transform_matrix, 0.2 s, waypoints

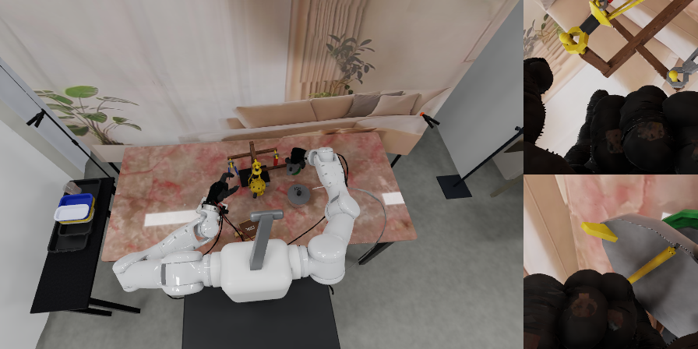R 640 -258 126, 18 -5 -98, -57 -82 -6, 63, tips -8 -100 206, -4 -186 203, 8 -122 130, 21 -120 123, 32 -118 111. L 428 73 307, 34 -94 5, 94 34 0, 48, tips -18 113 192, -15 175 195, -1 122 125, 9 123 120, 18 125 101. Camera -197 -17 1426, 50 -3 -86, -9 -100 -2
right matrix: 0.801 -0.572 0.178 0.640 -0.573 -0.818 -0.049 -0.258 0.174 -0.063 -0.983 0.126; gripper: 0.063; thumb: -0.008 -0.100 0.206; index: -0.004 -0.186 0.203; middle: 0.008 -0.122 0.130; ring: 0.021 -0.120 0.123; little: 0.032 -0.118 0.111
left matrix: 0.016 0.942 0.336 0.428 -0.045 0.336 -0.941 0.073 -0.999 0.000 0.048 0.307; gripper: 0.048; thumb: -0.018 0.113 0.192; index: -0.015 0.175 0.195; middle: -0.001 0.122 0.125; ring: 0.009 0.123 0.120; little: 0.018 0.125 0.101

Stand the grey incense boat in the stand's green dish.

right matrix: 0.807 -0.566 0.172 0.640 -0.568 -0.822 -0.042 -0.258 0.165 -0.063 -0.984 0.126; gripper: 0.089; thumb: -0.027 -0.093 0.205; index: -0.021 -0.205 0.202; middle: 0.008 -0.122 0.129
left matrix: 0.017 0.942 0.336 0.428 -0.044 0.337 -0.941 0.073 -0.999 0.001 0.047 0.307; gripper: 0.050
